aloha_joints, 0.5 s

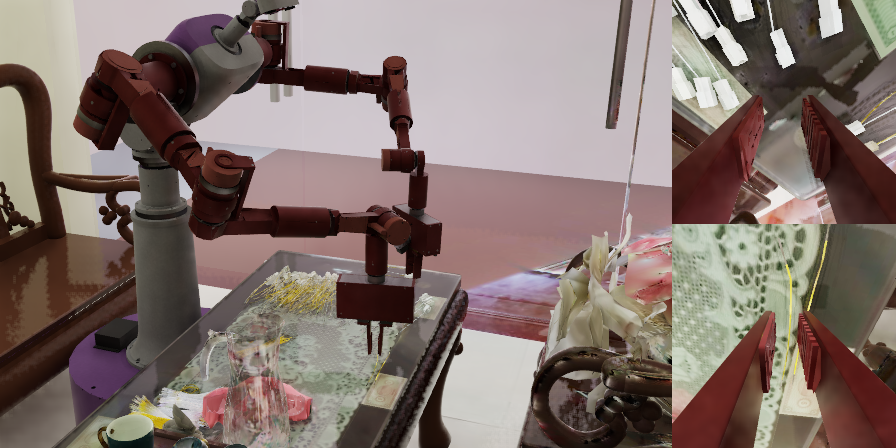R joints 15 64 14 -71 64 81 -57, 530 -251 42, 0 0 -100, 98 18 0, 14. L joints -42 80 29 -78 -94 61 64, 513 133 60, -2 0 -100, -74 67 2, 25. Camera 959 -1676 866, -32 88 -34, 94 34 0
[-0.736, 1.394, 0.498, -1.362, -1.636, 1.070, 1.121, 0.27, 0.258, 1.120, 0.246, -1.235, 1.117, 1.406, -0.988, 0.15]

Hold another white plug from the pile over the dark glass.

[-0.687, 1.521, 0.482, -1.205, -1.642, 1.081, 0.645, 0.27, 0.258, 1.120, 0.246, -1.235, 1.117, 1.406, -0.988, 0.13]
